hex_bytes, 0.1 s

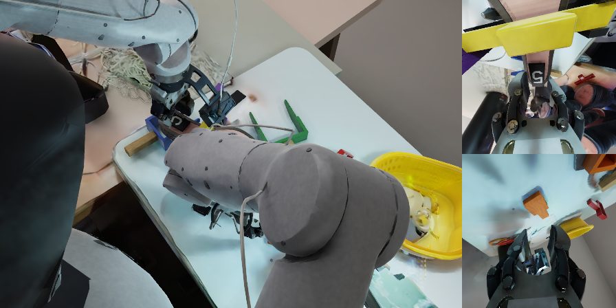R 82 854 395, 52 86 4, 42 -29 86, 40. L -116 829 615, -3 100 1, -56 -1 -83, 35. Camera 986, 0 84 54, 100 0 0

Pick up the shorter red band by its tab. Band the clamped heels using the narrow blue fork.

7F281F8047F785797FB0B7F880C78081180A7D0B93
